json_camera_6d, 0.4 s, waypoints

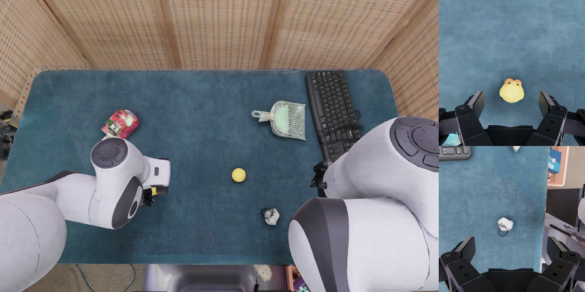R 213 129 554, 2 41 91, 1 91 -41, 85. L -211 129 803, 0 36 93, 1 93 -36, 66. Camera 847, 0 -36 -93
{"right": {"position": [0.213, 0.129, 0.554], "rotation": [1.000, -0.023, -0.015, 0.015, 0.913, -0.408], "gripper": 0.085}, "left": {"position": [-0.211, 0.129, 0.803], "rotation": [1.000, -0.008, 0.003, 0.008, 0.934, -0.357], "gripper": 0.066}}

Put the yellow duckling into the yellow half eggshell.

{"right": {"position": [0.213, 0.129, 0.554], "rotation": [1.000, -0.023, -0.015, 0.015, 0.913, -0.408], "gripper": 0.085}, "left": {"position": [-0.213, 0.137, 0.822], "rotation": [1.000, -0.008, 0.003, 0.008, 0.934, -0.357], "gripper": 0.057}}
